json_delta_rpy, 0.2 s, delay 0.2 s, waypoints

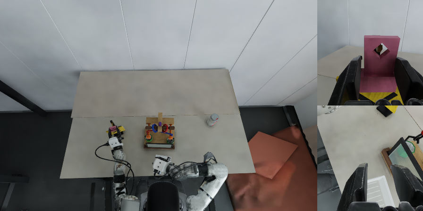R 205 35 171, 42 66 -62, 90 -38 20, 28. L 383 286 163, 93 33 14, 33 -94 2, 34. Camera 78 22 1104, 44 1 -90, 3 -100 1

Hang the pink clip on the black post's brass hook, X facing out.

{"right": {"position": {"x": -0.2, "y": -0.1, "z": -0.4}, "rotation": {"roll": 0.3, "pitch": -0.5, "yaw": 0.3}}, "left": {"position": {"x": 7.6, "y": 3.4, "z": -2.3}, "rotation": {"roll": -0.1, "pitch": 1.7, "yaw": 0.0}, "grip": 0.25}}
